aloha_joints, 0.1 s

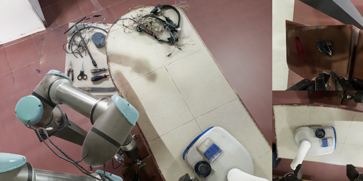R joints 44 -128 111 -95 -70 -42, 372 -333 434, 49 -2 -87, 0 100 -2, 87. L joints 25 -30 133 -230 -106 -70, 273 -171 -134, 0 -64 -77, 0 77 -64, 20. Camera 250 -163 1149, 18 27 -95, 83 -55 0
[0.444, -0.524, 2.321, -4.016, -1.848, -1.228, 0.23, 0.767, -2.230, 1.936, -1.666, -1.222, -0.739, 1.00]

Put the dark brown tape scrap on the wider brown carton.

[0.444, -0.515, 2.317, -4.022, -1.846, -1.224, 0.00, 0.767, -2.230, 1.936, -1.666, -1.222, -0.739, 1.00]
